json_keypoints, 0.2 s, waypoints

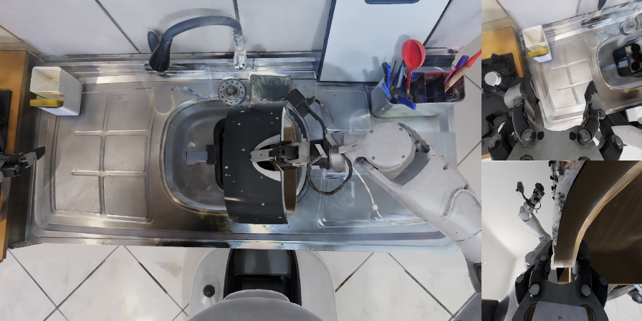R 379 10 269, -3 96 -27, -2 -27 -96, 33. L 406 522 269, 64 -18 -74, -26 -97 0, 89. Camera 296 -12 972, 11 8 -99, 1 -100 -8
{"right": {"points": [381.7, -105.0, 301.8, 379.1, 17.6, 294.3, 378.1, 3.2, 243.8]}, "left": {"points": [329.1, 542.9, 358.4, 392.3, 469.3, 269.2, 420.5, 574.4, 268.9]}}

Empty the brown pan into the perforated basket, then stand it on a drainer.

{"right": {"points": [370.5, -121.6, 316.9, 368.1, -12.6, 265.7, 368.0, -22.6, 248.4]}, "left": {"points": [329.1, 543.0, 358.5, 392.2, 469.0, 269.4, 420.7, 574.9, 269.1]}}
